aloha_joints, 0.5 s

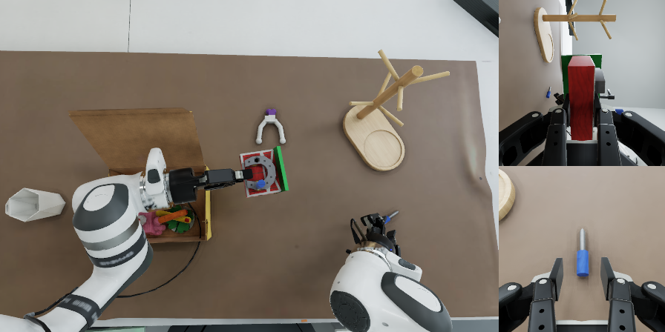R joints 10 -16 12 -158 -60 130 129, 409 -388 57, 36 -61 -70, -87 -50 -2, 40. L joints -12 9 -14 -127 -110 116 50, 528 -6 190, 18 -98 -7, 2 -7 100, 28. Camera 462 0 751, 15 -2 -99, 1 -100 2
[-0.213, 0.160, -0.239, -2.219, -1.927, 2.023, 0.881, 0.32, 0.179, -0.280, 0.205, -2.754, -1.046, 2.264, 2.246, 0.46]

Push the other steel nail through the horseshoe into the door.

[-0.213, 0.160, -0.239, -2.219, -1.927, 2.023, 0.881, 0.00, 0.142, -0.194, 0.200, -2.749, -1.130, 2.313, 2.314, 0.46]
